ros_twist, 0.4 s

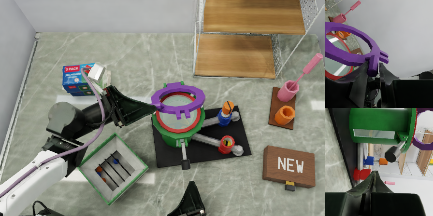R 134 -52 95, 94 34 -7, 6 5 100, 0. L 289 58 276, 47 -88 11, -45 -13 88, 17. Camera 6 -4 869, 43 5 -90, 5 -100 -3

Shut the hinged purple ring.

right_twist: {linear: {x: 0.000, y: 0.000, z: 0.000}, angular: {x: 0.00, y: 0.00, z: 0.00}}
right_gripper: {position: 0.000}
left_twist: {linear: {x: -0.048, y: -0.009, z: -0.079}, angular: {x: 0.17, y: -0.35, z: 0.00}}
left_gripper: {position: 0.010}
